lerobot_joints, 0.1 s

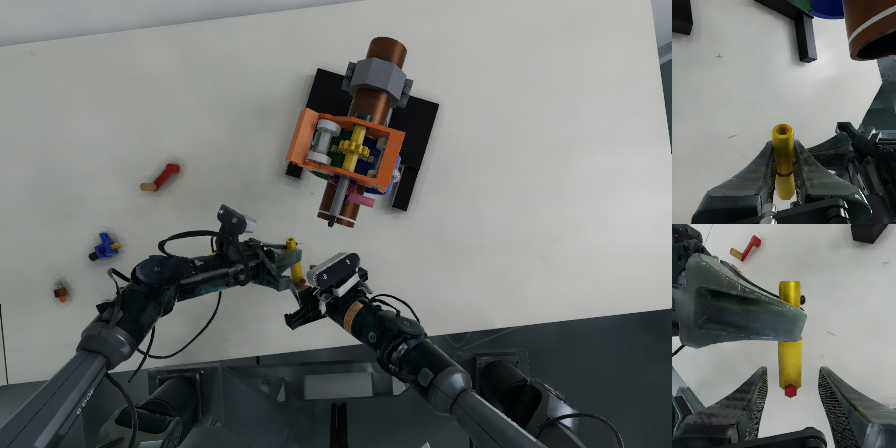R joints 57 104 -39 -19 -17 64, 216 51 80, 35 65 -67, 36 -76 -54, 46. L joints -18 100 -39 -80 44 69, 262 69 96, 12 -73 -67, -36 -66 66, 16. Camera 296 -17 696, 2 1 -100, -5 -100 -1
{"right_j1.pos": 57.3, "right_j2.pos": 104.3, "right_j3.pos": -39.0, "right_j4.pos": -19.2, "right_j5.pos": -17.1, "right_j6.pos": 63.8, "right_grip.pos": 46, "left_j1.pos": -17.8, "left_j2.pos": 99.9, "left_j3.pos": -39.2, "left_j4.pos": -80.4, "left_j5.pos": 43.8, "left_j6.pos": 68.8, "left_grip.pos": 16}

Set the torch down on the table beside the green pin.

{"right_j1.pos": 57.6, "right_j2.pos": 106.2, "right_j3.pos": -39.9, "right_j4.pos": -17.6, "right_j5.pos": -18.5, "right_j6.pos": 62.0, "right_grip.pos": 46, "left_j1.pos": -17.8, "left_j2.pos": 99.9, "left_j3.pos": -39.2, "left_j4.pos": -80.4, "left_j5.pos": 43.8, "left_j6.pos": 68.8, "left_grip.pos": 0}
